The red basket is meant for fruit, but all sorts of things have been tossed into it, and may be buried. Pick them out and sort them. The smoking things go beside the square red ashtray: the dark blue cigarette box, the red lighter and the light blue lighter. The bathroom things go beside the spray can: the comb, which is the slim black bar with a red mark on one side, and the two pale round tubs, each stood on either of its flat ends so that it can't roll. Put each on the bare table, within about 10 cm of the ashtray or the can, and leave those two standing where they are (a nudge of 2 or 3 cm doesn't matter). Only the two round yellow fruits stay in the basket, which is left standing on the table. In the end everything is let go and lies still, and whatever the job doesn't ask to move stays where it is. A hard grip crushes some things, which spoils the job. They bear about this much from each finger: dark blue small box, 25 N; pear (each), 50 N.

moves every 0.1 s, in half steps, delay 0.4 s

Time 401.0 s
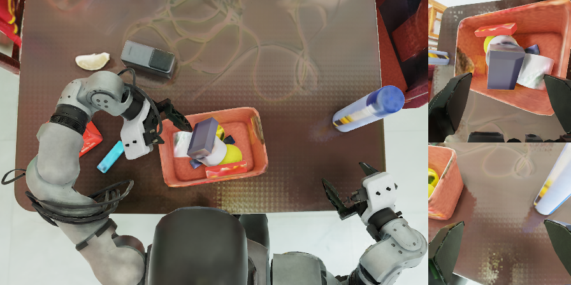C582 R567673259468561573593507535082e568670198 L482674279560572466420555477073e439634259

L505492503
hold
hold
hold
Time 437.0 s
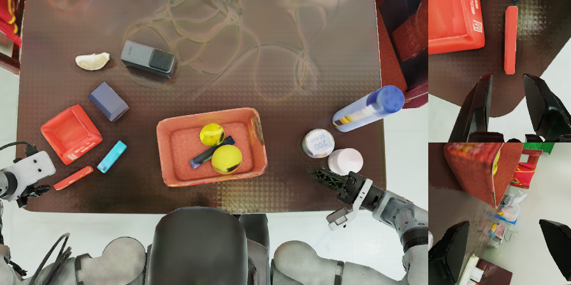C582 R550675261417536543459409498070e576622217 L407694254522597505550493414030e421631215

R437506511520418458500
R443512515523420459494e461540618
R445516518527420460495e442524613
R446518522534422465493
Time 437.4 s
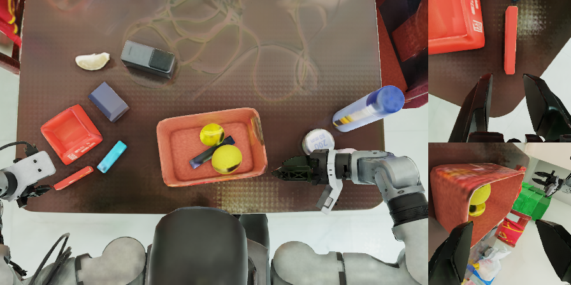C582 R534673263416554497450420467062e577627227 L407694254522597505550493414030e421631215

R447522527538422467495
R446530522538424470500
R445532521540424473500
R441536519543426476500
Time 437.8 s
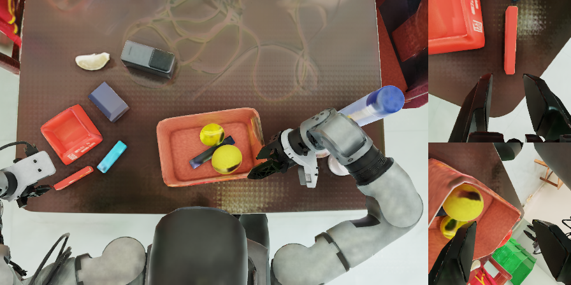C582 R521675264440572465462436433055e570633247 L407694254522597505550493414030e421631215

R436534523548424480500
R430528525552426482500
R426522526556430481500
R433510525550446486500
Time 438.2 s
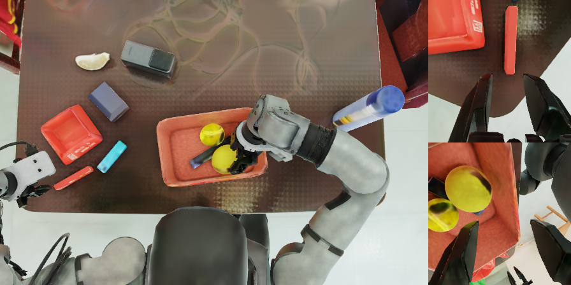C582 R511680267474588461492458410052e554626259 L407694254522597505550493414030e421631215

R442500523544458488500
R462494520526478494500
R477492513514490499500
R487492510510498503500
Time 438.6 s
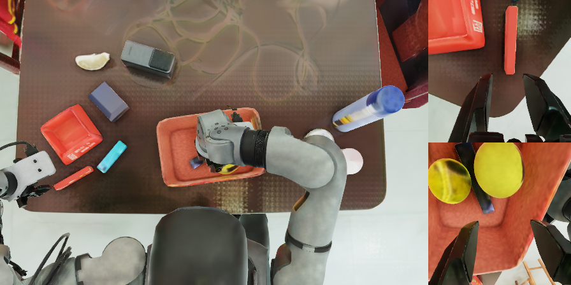C582 R498685269499598483531484406052e535618261 L407694254522597505550493414030e421631215

R488492507507496502500
R488490504506496501500
R488490504506494501500
R489492506505496503500
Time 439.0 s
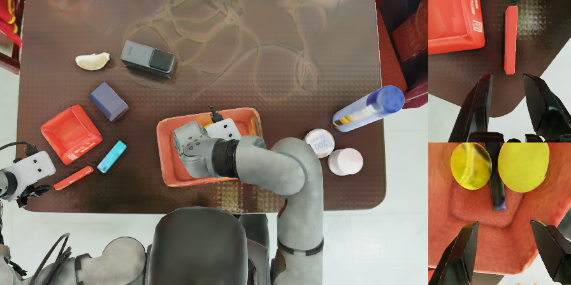C582 R494686271505600495541493409052e526616259 L407694254522597505550493414030e421631215

R494496502
R496498501
hold
hold
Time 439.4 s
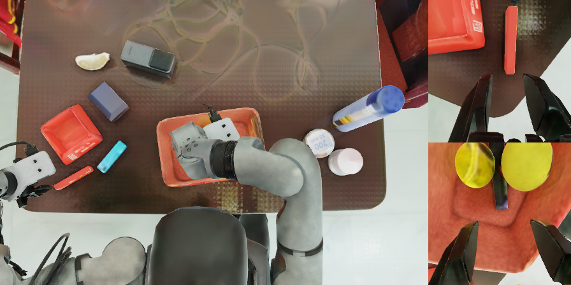C582 R493685272505600497543495410052e525615259 L407694254522597505550493414030e421631215

hold
R500520500499508496500
R502542499495516491500
R503566500497518490493
R504578505501512489493e457540504
R507574505504504492500e462534500
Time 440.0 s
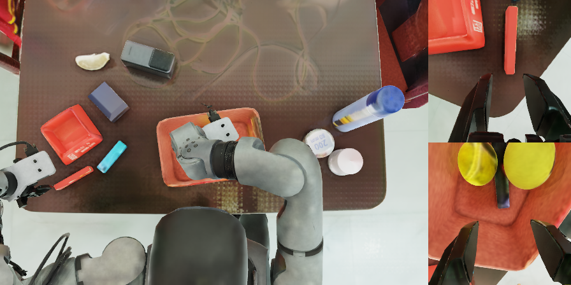C582 R492685272505600498543496410052e525616259 L407694254522597505550493414030e421631215

R511568507
R512558508
R511552504
R509540505e482514497
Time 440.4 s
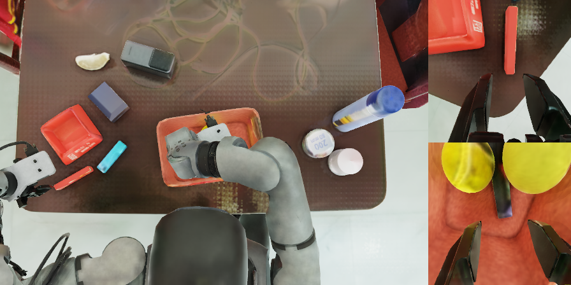C582 R491696271511599497539493408046e519623260 L407694254522597505550493414030e421631215

R509536505e479508493
R510530503
R511528504
R510518503
